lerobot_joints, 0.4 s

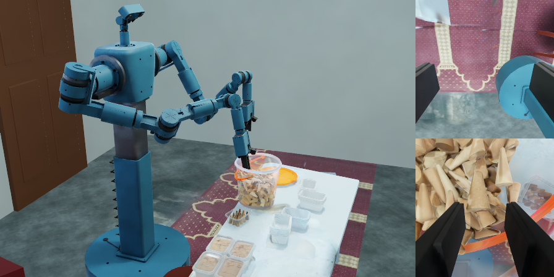R joints 161 -115 27 35 37 -92 -133, 602 -64 176, 24 -11 -96, 10 -98 14, 32. L joints -118 -88 106 -109 -14 132 -22, 472 409 176, 4 -3 -100, -2 -100 3, 72. Camera 1042 -1734 939, -33 88 -34, 94 35 0
{"right_j1.pos": 161.5, "right_j2.pos": -115.3, "right_j3.pos": 26.5, "right_j4.pos": 35.3, "right_j5.pos": 37.3, "right_j6.pos": -91.8, "right_j7.pos": -132.5, "right_grip.pos": 44, "left_j1.pos": -118.0, "left_j2.pos": -88.2, "left_j3.pos": 105.9, "left_j4.pos": -109.1, "left_j5.pos": -14.0, "left_j6.pos": 132.4, "left_j7.pos": -22.0, "left_grip.pos": 100}

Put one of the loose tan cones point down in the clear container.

{"right_j1.pos": 160.4, "right_j2.pos": -115.4, "right_j3.pos": 25.0, "right_j4.pos": 34.3, "right_j5.pos": 37.6, "right_j6.pos": -89.7, "right_j7.pos": -132.8, "right_grip.pos": 44, "left_j1.pos": -118.0, "left_j2.pos": -88.2, "left_j3.pos": 105.9, "left_j4.pos": -109.1, "left_j5.pos": -14.0, "left_j6.pos": 132.4, "left_j7.pos": -22.0, "left_grip.pos": 100}
